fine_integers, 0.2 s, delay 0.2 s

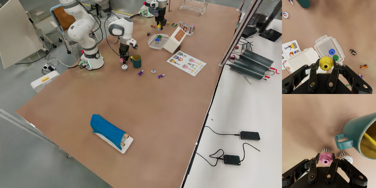R 212 -401 30, -12 -23 -97, 88 -47 0, 53. L 369 0 181, 0 2 -100, -88 48 1, 52. Camera 861 -1148 858, -32 50 -81, 86 50 -3
21236,-40105,3014,25610,15408,-3403,5265,36861,-39,18134,-15936,26990,258,5249

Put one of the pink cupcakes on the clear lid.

21233,-40081,3018,25611,15407,-3410,5297,35421,-3036,12614,-15947,27050,45,5204
